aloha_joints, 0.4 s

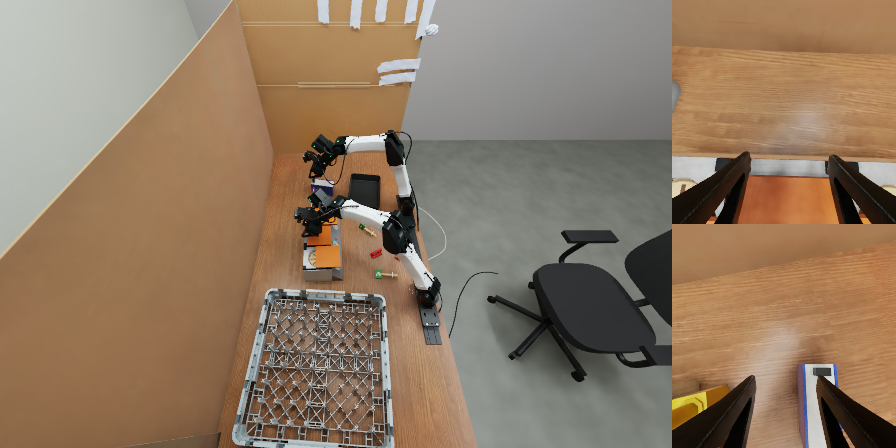R joints -15 113 98 -37 -2 -5, 506 -383 187, 60 -13 -79, -19 -98 2, 48. L joints -35 134 122 -43 -23 -30, 521 -33 164, 66 1 -75, 4 -100 3, 61. Camera 379 622 1060, 0 -61 -79, -100 0 0
[-0.611, 2.331, 2.125, -0.743, -0.397, -0.519, 0.65, -0.257, 1.970, 1.712, -0.651, -0.033, -0.079, 0.52]

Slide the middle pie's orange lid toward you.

[-0.610, 2.366, 2.127, -0.741, -0.400, -0.517, 0.65, -0.354, 2.012, 1.649, -0.525, -0.114, -0.159, 0.51]
